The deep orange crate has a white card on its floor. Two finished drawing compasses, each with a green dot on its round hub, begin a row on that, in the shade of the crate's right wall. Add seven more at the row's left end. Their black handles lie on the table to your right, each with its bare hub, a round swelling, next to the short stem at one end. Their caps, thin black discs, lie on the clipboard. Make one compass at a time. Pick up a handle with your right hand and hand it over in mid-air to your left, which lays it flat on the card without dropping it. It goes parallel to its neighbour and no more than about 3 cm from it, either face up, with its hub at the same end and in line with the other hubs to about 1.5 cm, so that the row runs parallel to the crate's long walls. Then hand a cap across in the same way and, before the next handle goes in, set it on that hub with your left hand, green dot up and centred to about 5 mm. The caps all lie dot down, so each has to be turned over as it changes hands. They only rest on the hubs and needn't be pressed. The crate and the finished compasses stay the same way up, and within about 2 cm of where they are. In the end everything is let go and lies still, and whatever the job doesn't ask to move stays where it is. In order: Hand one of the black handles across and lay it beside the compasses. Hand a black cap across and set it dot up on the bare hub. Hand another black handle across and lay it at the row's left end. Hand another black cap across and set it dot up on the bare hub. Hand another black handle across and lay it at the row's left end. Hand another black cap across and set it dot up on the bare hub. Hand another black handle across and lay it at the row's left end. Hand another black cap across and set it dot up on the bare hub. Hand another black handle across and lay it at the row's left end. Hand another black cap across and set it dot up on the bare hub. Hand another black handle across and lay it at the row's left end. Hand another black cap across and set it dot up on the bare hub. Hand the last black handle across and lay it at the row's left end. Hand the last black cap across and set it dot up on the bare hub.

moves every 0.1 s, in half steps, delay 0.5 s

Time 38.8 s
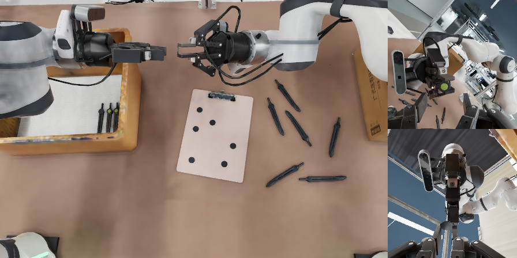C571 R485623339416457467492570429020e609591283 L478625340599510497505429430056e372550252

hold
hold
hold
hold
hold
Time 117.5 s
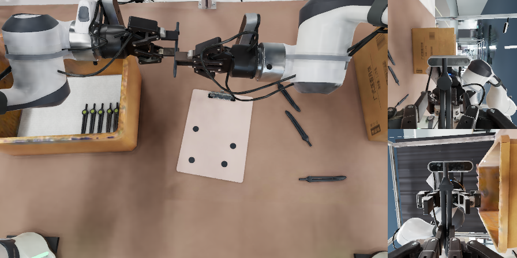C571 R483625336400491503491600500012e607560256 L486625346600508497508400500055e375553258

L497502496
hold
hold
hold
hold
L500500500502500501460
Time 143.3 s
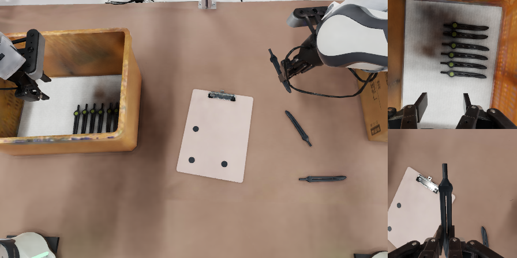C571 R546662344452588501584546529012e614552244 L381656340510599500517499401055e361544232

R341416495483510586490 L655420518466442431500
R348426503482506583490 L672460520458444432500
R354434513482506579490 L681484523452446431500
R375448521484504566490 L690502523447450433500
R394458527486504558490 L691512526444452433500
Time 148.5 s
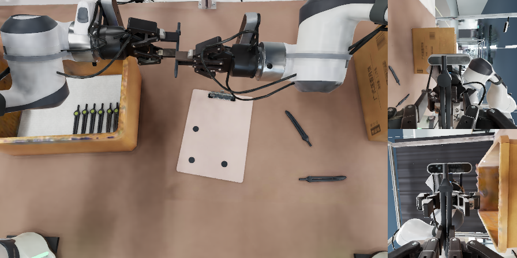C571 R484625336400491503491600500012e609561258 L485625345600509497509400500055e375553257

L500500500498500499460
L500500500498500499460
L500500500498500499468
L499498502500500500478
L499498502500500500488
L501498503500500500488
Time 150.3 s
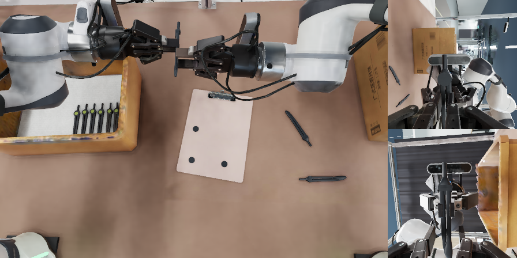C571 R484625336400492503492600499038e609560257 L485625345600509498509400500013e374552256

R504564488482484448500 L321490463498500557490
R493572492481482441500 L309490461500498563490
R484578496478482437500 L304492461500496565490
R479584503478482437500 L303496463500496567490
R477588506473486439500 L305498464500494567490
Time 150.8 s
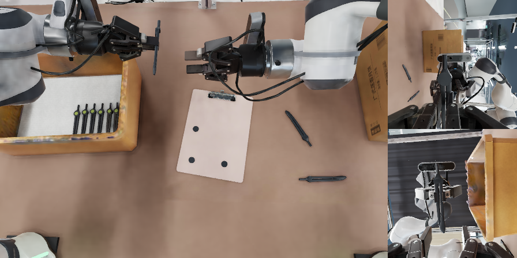C571 R489633334401509495509599493048e609559256 L464624345597525496525403499013e368548247

R476596508468490439500 L307498465500496565490
R476602508464498439500 L310498464499498564490
R478604504462504438500 L308500463497498563490
R481600497459514439500 L312522467498498566490
R485596490458520438500 L315540471498498566490
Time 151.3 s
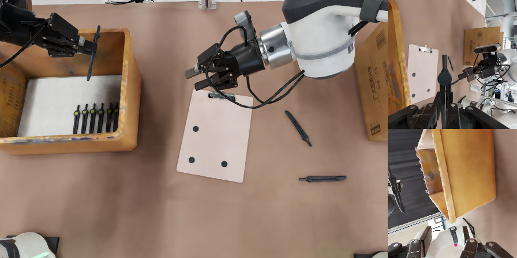C571 R490645329413544479547587484048e606560255 L430622341581559498559419499013e361544230

R488592483458528438500 L344584477497498563490
R492590480460534437500 L368622478497498559490
R492602480465538437500 L415660486499498551490
R493612478466538438500 L450684492501500541490
R490634484474528451500 L479696498501500534490
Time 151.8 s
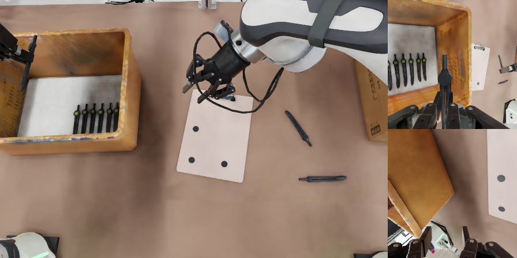C571 R490661327437571469577553464048e598566259 L392624336549587500587451500013e359544218

R488650492481520463500 L492702503501502530490
R489652499487510478500 L497702505500502527490
R490646506490504488500 L500700509501502525490
R487626512495502497500 L502690510500502522490
R485608512 L505682512501502521490
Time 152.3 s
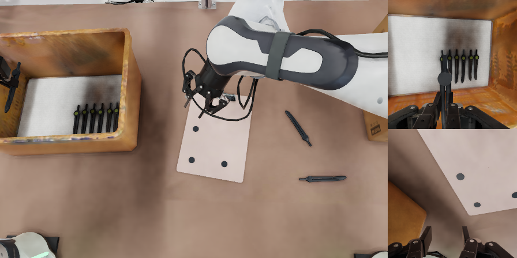C571 R490677322460585466577511437048e588573260 L375651332520598499598480502013e360544221

R484586510 L506656514501502516490
R483574507 L508636515501502512490
R483558503500496504500 L508606515501502507490
R482548500500496504500 L508584515
R483542498499494506500 L507558517
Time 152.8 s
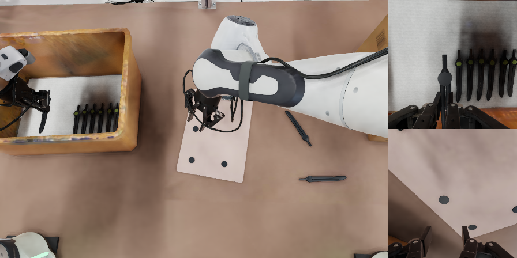C571 R491701321468587463574499432048e581584265 L374690331504600499600496502013e362547241

R483538498499494506500 L506540519
R485536499499494506500 L509528518
R485536499499494506500 L510522516
R485534499499494506500 L510518516
R485532499499494506500 L508516515
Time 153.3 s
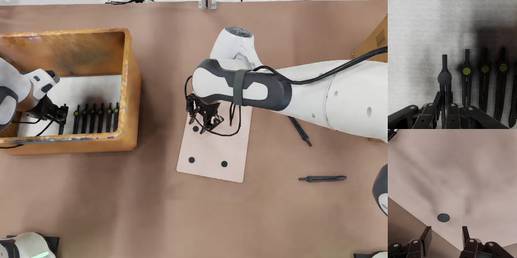C571 R491707322468588464573498432048e580588267 L374707330501600499600499503013e362551257

R486528497499494506500 L506512514
R486526497499494506500 L505510516
R486526497499494506500 L505508516
R486524497499496506500 L505508516
R489518499 L507508513
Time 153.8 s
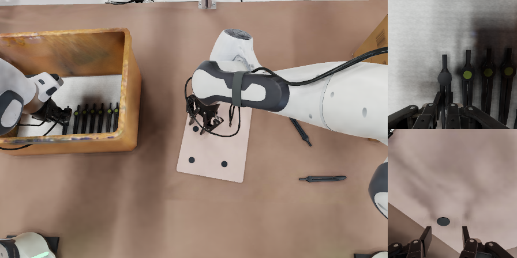C571 R491709322469588463573498432048e579589267 L375710331501600499600499503013e362553261

R495508502 L505508507
R498498504 L503504504
hold
hold
R502498496
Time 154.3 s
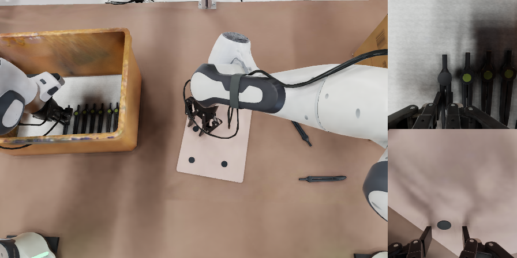C571 R490713321468587463575499434048e579591268 L375711332500600500600500502013e362554262

R502498496
R502498496
R502498496
R502498496
R502498496
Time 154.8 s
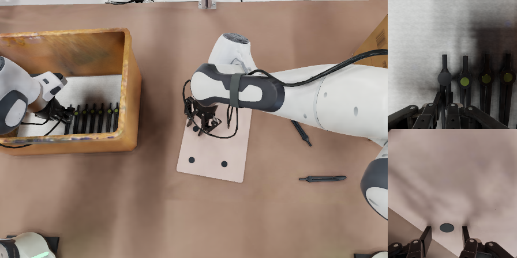C571 R489713322467587463574500433048e579593269 L376711333500600500600500502013e363555263

R502498496
R502498496
R502498496
R502498496
R502498496
R502498496
R502498496
R502498496
R502498496 L500500496
R502498496 L500500496
R502500496500500500460 L500502496498500499514
R502502496500500500460 L500502496498500499509
R504502497500498500460 L499500497498500499508
R504504497501498498464
R505506498501498498473
R505506498501498498480
R505484498501498498480 L501478498
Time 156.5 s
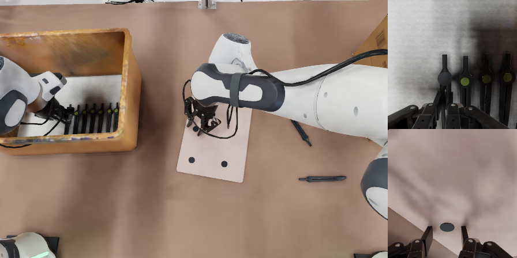C571 R489712322466586463574500433036e579593269 L376711333500600500600500502021e362554263

R505462498501500498480 L501456498
R504416500500500500490 L501418498
R504372502501500503490 L501390498
R504330505502502514490 L499350497501502498500
R508306506502506523490 L500322496502504496500
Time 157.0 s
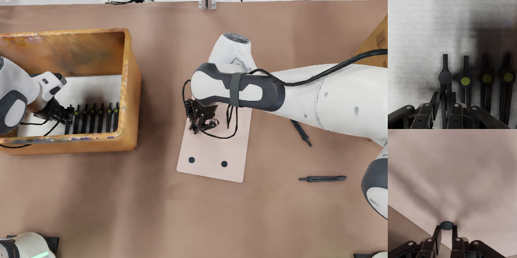C571 R489712322466586462574500433020e580591268 L375711333500600499600500502021e362553260

R512296506499514542490 L498302495501508489535
R517298506500520558490 L498294495502512483535
R523322507499526569490 L497294496501514476532
R528348512500534574490 L496296500501516471523
R527376514499532576490 L507300504502520465513
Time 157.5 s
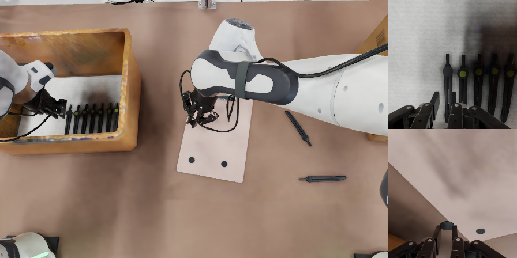C571 R486688324458583464573508433020e586581265 L375689333500600499600500502022e362548244

R522392518497528577490 L518304509504522462500
R511400526501516581490 L558320514505528451500
R502398532505504588490 L593336520508532441500
R493398544512494596490 L639378526512538432500
R486400558516488600490 L669414530515540427500
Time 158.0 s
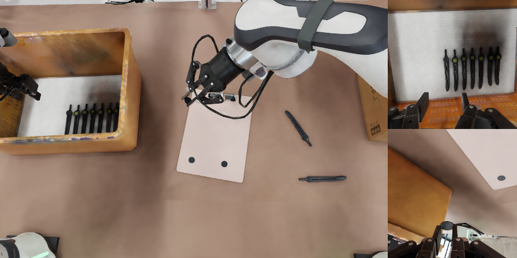C571 R487656327419551472550536421020e601567261 L375650331515599499599485494057e361544220

R482410567518488597490 L688460533518538426500
R478418574518490592490 L694488534518536429500
R480432571514496579490 L694510538522532430500
R483442565508498567490 L689522543526526432500
R488456554504500549490 L688528544529520434500
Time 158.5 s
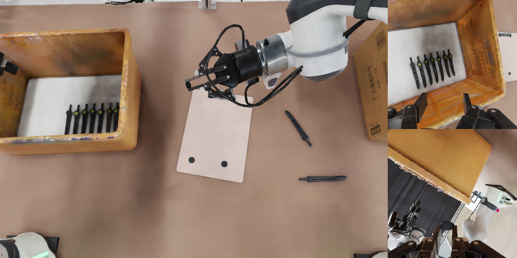C571 R488637329404501472523560424020e610570267 L396623332552586500582450473057e359544214

R493464546502500535490e484572537 L686530545531516435500
R496476538501500521490e486548522 L686530545533512436500
R498484530501500512490 L686532545534508437500
R496492525502500505490 L675534544531506444500
R494494520 L666532544528504449500
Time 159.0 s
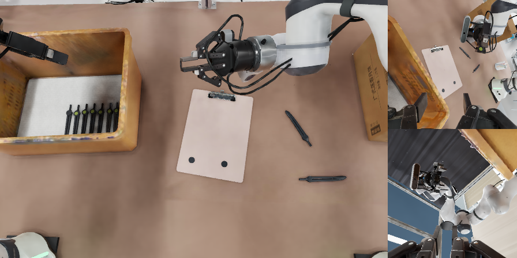C571 R486626335413463467497570429020e611584280 L435620334585552496543425449057e360544225

R495498518 L639528544520502465500
R495500518 L618528542513500480500
R496502516 L588524538505498491500
R498504513 L570520534
R498504508 L553520532
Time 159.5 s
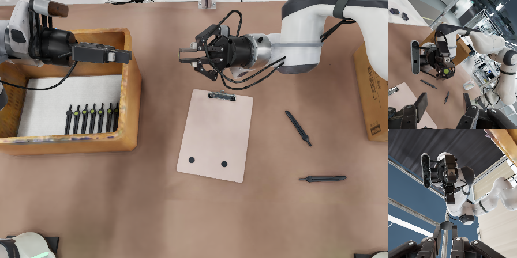C571 R486624337415458467493570429020e610590282 L465622335598517497511426433057e366546240

L543524531
L532528530500494504500
L521530529500494504500
R501496498 L515532528500494504500
L513532527500494504500
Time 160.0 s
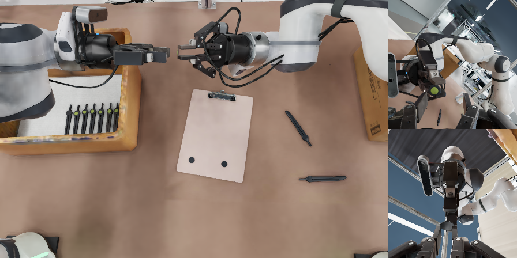C571 R485624339416457467491571430020e610591283 L482622337600507495501429429057e373549250

L513530527500494504500
L513530527499494506500
L511526522498496504500
L510518516
L504508511
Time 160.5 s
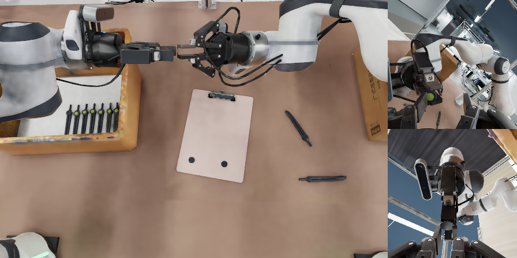C571 R485624339416457467492570429020e609592283 L484622337600507495501430429057e374550252

L499502506
L496498503
L496496498
L497496496
L498496495
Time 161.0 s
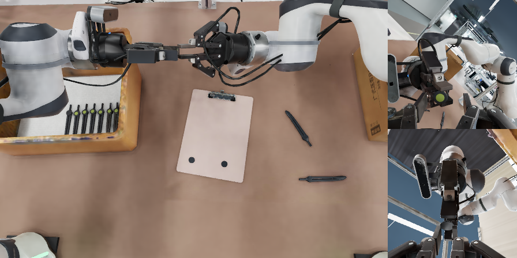C571 R485624339416457467492570429020e609592283 L486626340600509497504429430057e375551254

R502502496 L498496495
R502504496 L497496496
R501504498 L496496495
L496496495
L497496496
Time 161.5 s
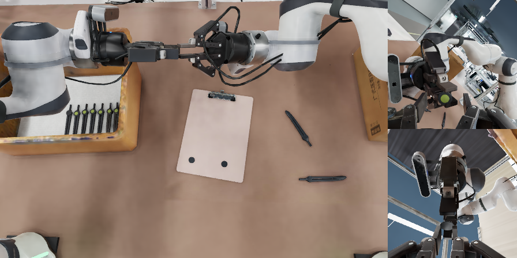C571 R485624339416457467492570429020e609592283 L486626341600509497504429430057e376552254

L498498495
L498500495
L498502495
L498502495
L497502496
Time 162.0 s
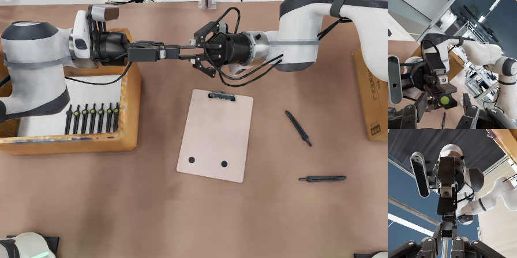C571 R485624339416457467493570429020e609591283 L486625341600508497504429429057e376552254

hold
hold
L498500499500500500460
L500500500500500500460
L500500500500500500460
L500500500500500500460
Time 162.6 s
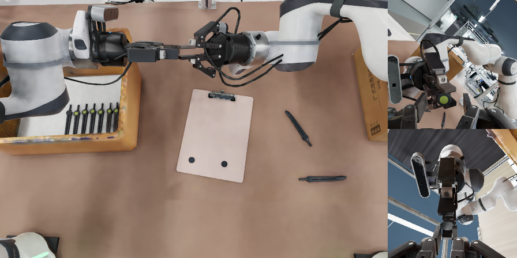C571 R485624339416457467493570429020e609591283 L486626340600509497504429429057e376551254

L500500500500500500467
L500498500500500500477
L501498498500500500479
L501498498500500500479
L501498498500500500479
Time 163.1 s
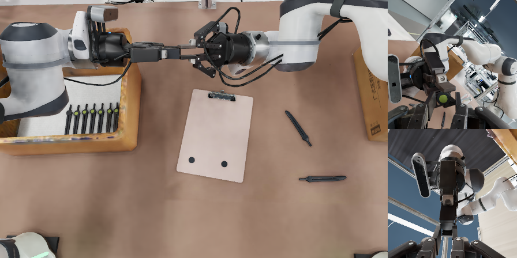C571 R485624339416457467493570429020e609591283 L486626340600509498505429429023e376551254

hold
R501502503500502500518
R501502503500502500518
R501502503500502500518
R500500500500500500511
R516508504 L479500501
R532516507 L456500502501500503490
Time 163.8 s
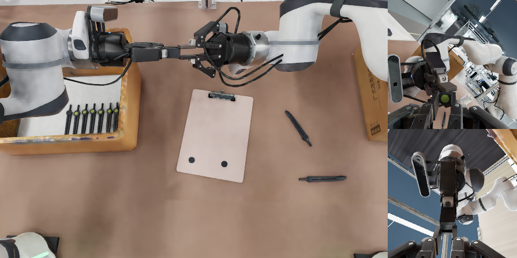C571 R485624339416457467492570429023e609591283 L485626340600509498505429430021e375551253

R555528497495502488500 L424500504505502512490
R572536483492502480500 L400496503511502519490
R595546454484504461500 L362492502517506533490
R611552433482506444500 L337490498520506544490
R625558413476508427500 L316490496524508555490
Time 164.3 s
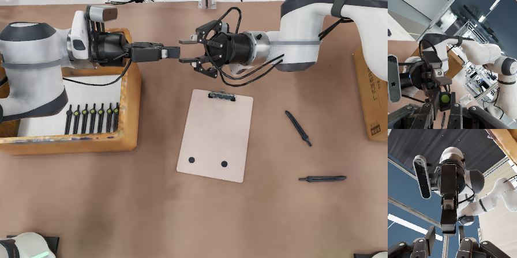C571 R487625340415458468492570429038e611590282 L485625340600509498505429429020e374550252

R637562399475510418500 L305490495527508561490
R644564389474512410500 L301492493528510564490
R647566384475516409500 L301494495526512563490
R645564383475518409500 L301496495525516565490
R642564384476518411500 L301498498524518564490
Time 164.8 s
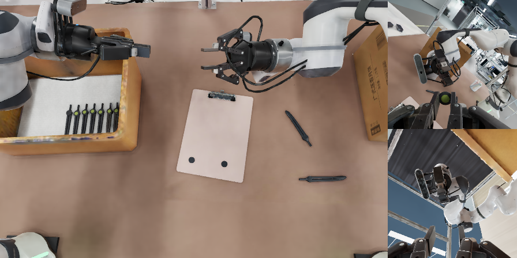C571 R505637337405477478503562421038e618575272 L457624342594533497517443420020e367547241

R641562386476520411500 L302498496519522564490
R640560387476522414500 L303498499517524565490
R641556390478524415500 L304516501514526565490
R640554392481524414500 L305536504513528567490
R639550394483526415500 L329580505510530564490
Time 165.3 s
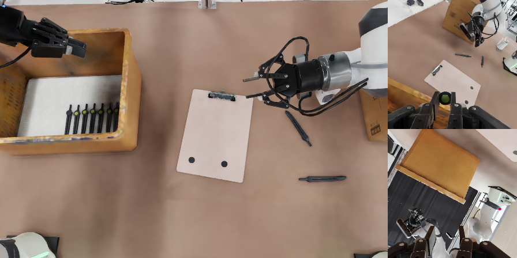C571 R530651323403523489520543412038e621554248 L424623341576565499528467410020e359544228

R636550396485526414500 L350618504507532562490
R636550396490528414500 L394658506505528552490
R638550400493528413500 L429686507502524544490
R642554406494528414500 L462702505501522534490
R645558414497530413500 L478708504501520530490
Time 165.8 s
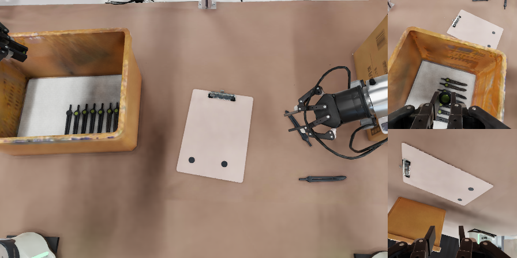C571 R559666305428569496522518404038e619545216 L388626341542591501524490403020e357544222

R624582433500524426500 L484706505500520527490
R601604451501520436500 L487704507498520526490
R558616474501510458500 L491692509498518526490
R521622490498502477500 L493684510497516523490
R485612503495498493500 L497660510497512519490
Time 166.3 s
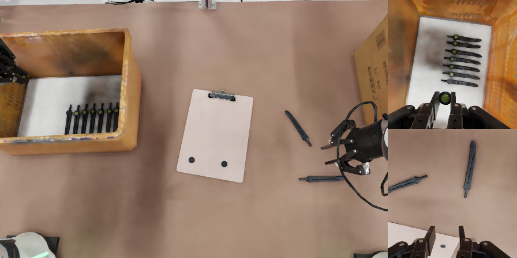C571 R588680284477597499506500400038e611547192 L376661341516599501513499401020e360545232

R460602509491496504500 L497638510497508514490
R446588509490496511500 L497608510497506510490
R437572508491496513500 L496586512497504505490
R432550510495496515500 L496562512497504505490
R430534514496496516500 L498544513
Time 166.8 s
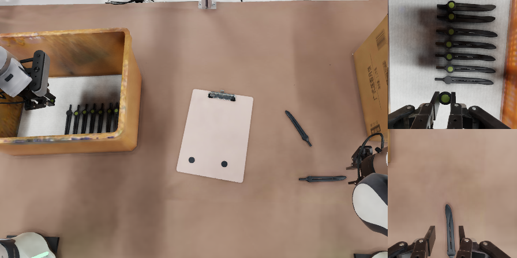C571 R605700279505600504498504400038e607548199 L375693340503600501505500400020e363549250

R433520517499496515500 L498534513
R441512519500496513500 L501528512
R445506524501498512500 L501524512
R450506524499498511500 L499522511
R449504521499498511500 L499520511
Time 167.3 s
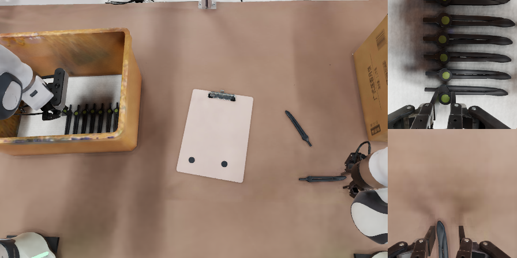C571 R606711277506600500498500400038e613546223 L375706339501600500504500400020e365553261

R450504519497496510500 L498518513
R450504519497496510500 L498516513
R451504518498496508500 L498516513
R451504518498496508500 L497514510
R451504518498496508500 L499512506
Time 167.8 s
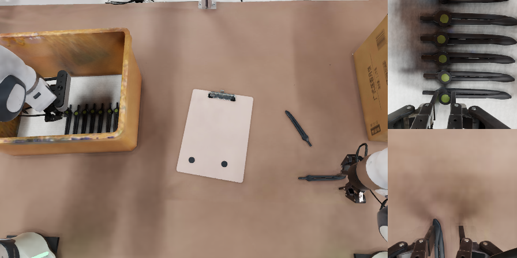C571 R605712277504600501498501400038e621546230 L375708339501600500504500400020e365555263

R452504518495494509500 L499506502
R452504518495494509500
R453504517496494507500 L499498497
R455504518496494507500 L497496496
R458504517496494507500 L498496495
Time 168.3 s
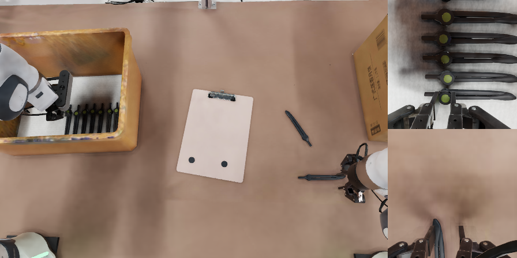C571 R604712277504600501497502400038e621546231 L375710341500600500503500400020e366556265

R458504517496494507500 L498496495
R458504517496494507500 L498496495
R458504517496494507500 L497496496
R458504517496494507500 L497496496
R458504517496494507500 L499496497
R458504517496494507500 L499496497
R458504517496494507500 L499496497
R458504517496494507500 L500496500
R458504517496494507500
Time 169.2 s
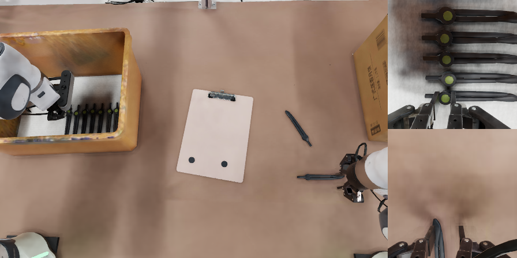C571 R604712277503600501497502400038e621546231 L375710341499600499503499400020e366556266

R458504517496494507500
R458504517496494507500
R458504517496494507500
R458504517496494507500
R452504520495492509500
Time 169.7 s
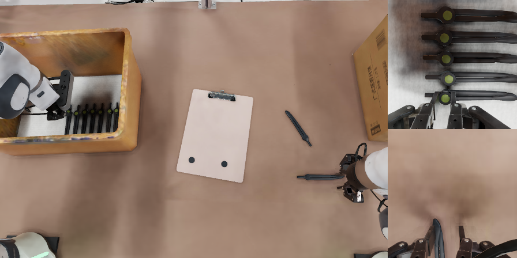C571 R604712277503600501497502400038e621546231 L375710341499600499503499400020e366556266

R445502524493492510500
R439502527495492511500
R435504527495490511500
R436506528495490511500
R435506530495490511500
R436508528495492509500
R437508526494492508500
R444508521494494508500
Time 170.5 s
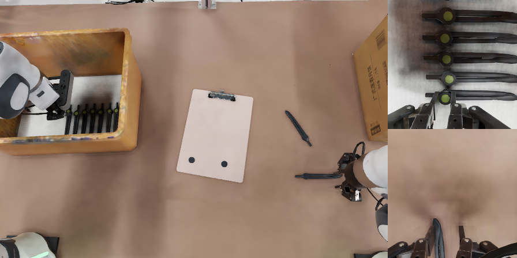C571 R601712278501600501497501400038e622547232 L375710341499600499503499400020e366556266

R451508518495494506500
R457508514493494505500
R458508512494494504500
R458508512494494504500
R459508510494494504500
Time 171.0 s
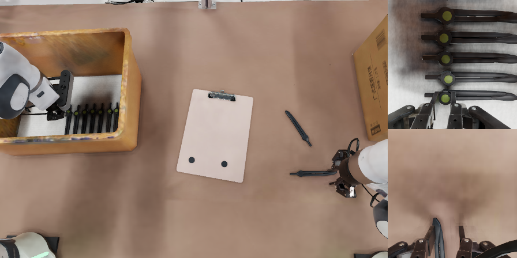C571 R597712281499600501499501400038e623547235 L375710341499600499503499400020e366556266

R461508511494494504500
R461508511494494504500
R461508511494494504500
R461508511494494504500
R461508511494494504500
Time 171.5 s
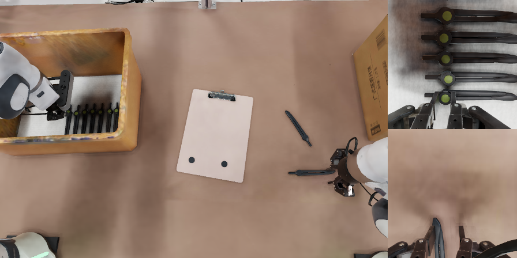C571 R597712281499600501499501400038e623547235 L375710341499600499503499400020e366556266

R461508511494494504500
R461504510494496504500
R461500510492496503500
R461496510492496503500
R463492510494494504500
R466490514494492504500
R467490517496490503500
R462490526499490502500
R455490531499490502500
R448490536499488502500
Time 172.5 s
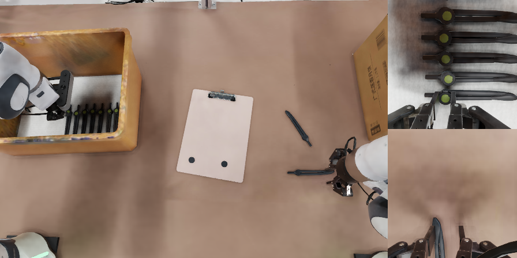C571 R595712281498600499497499400038e623547235 L375710341499600499503499400020e366556265

R440490539499488502500
R441496537499490502500
R443504534499492502500
R451508529499494502500
R458512526
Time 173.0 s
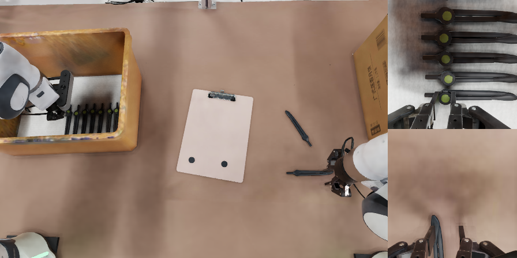C571 R593712281498600498499498400038e623547235 L375710341499600499503499400020e366556265

R463510524
R465508525
R467504526
R467500526
R469500527
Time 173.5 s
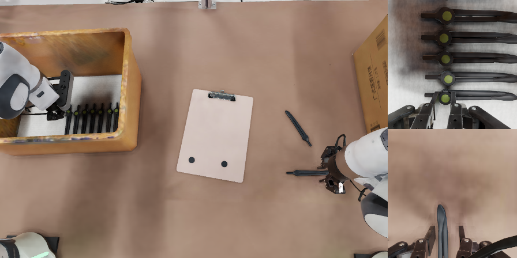C571 R590713282498600499501499400038e624548238 L375710341499600499503499400020e366556265

R469498525e514510525
R476500521
R483500516
R491500509
hold
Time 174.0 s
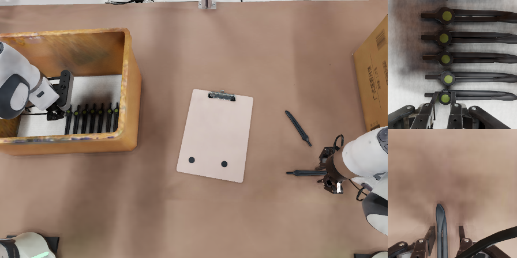C571 R589713283498600498502498400038e625550241 L375710341499600499503499400020e366556265

hold
R505500496
R504498497
R504498497
R504498497
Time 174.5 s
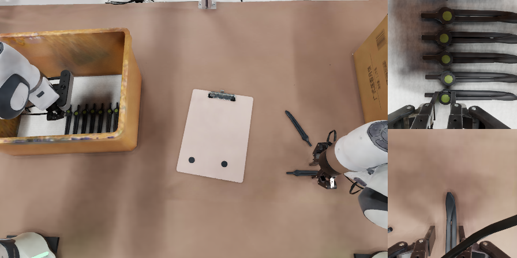C571 R585713286497600498503498400038e626551244 L375710341499600499503499400020e366556265

R504500497
R504500497
R504500497
R504500497
R504500497
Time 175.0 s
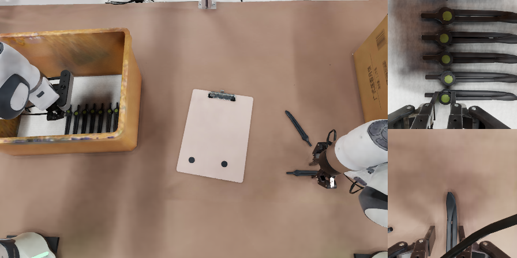C571 R585713286497600498503498400038e627551244 L375710341499600499503499400020e366556265

hold
hold
hold
hold
hold
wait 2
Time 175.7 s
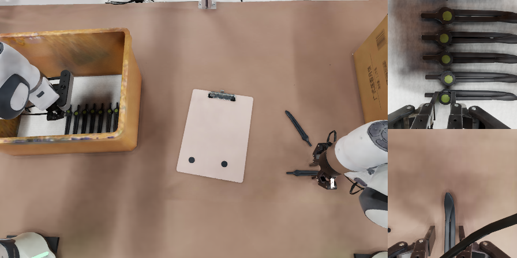C571 R585714285497600498503498400038e627551244 L375710341499600499503499400020e366556265

hold
hold
hold
hold
hold
